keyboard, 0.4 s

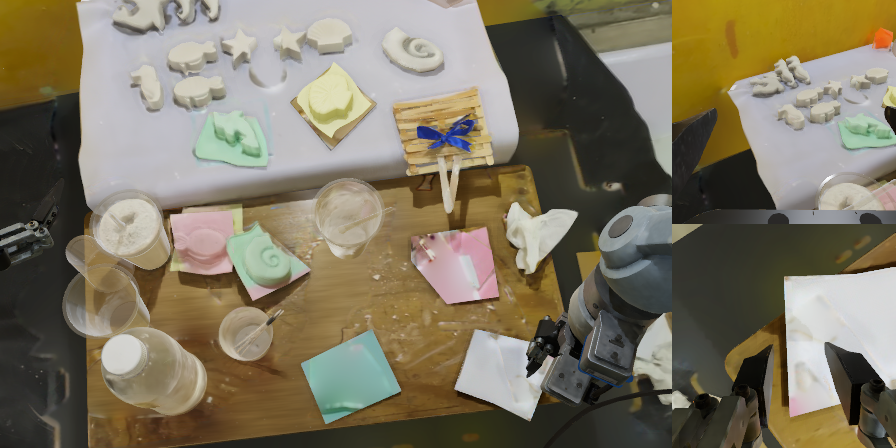R 252 878 110, -12 96 -24, -90 0 44, 35. L -341 636 297, 25 27 93, 96 2 -26, 101. Camera 910, -1 94 34, 100 1 0

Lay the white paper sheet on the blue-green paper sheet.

R> a1 f11 s2
